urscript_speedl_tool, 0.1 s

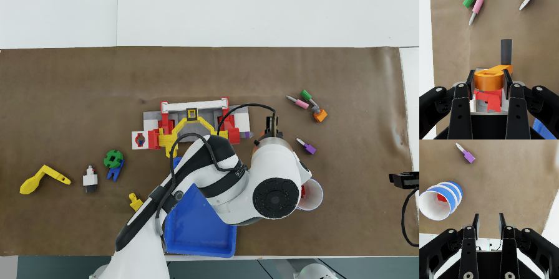R 456 550 -27, 0 100 -1, 100 0 10, 32. L 176 656 96, 22 88 42, 6 42 -90, 40. Camera 858, 0 99 12, 100 0 0

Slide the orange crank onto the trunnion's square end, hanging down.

speedl(in_tool([0.000, 0.000, 0.000, 0.00, 0.00, 0.00]), a=5) # right
rq_move(160) # right
speedl(in_tool([-0.046, -0.001, -0.010, 0.00, 0.00, 0.00]), a=5) # left
rq_move(254) # left
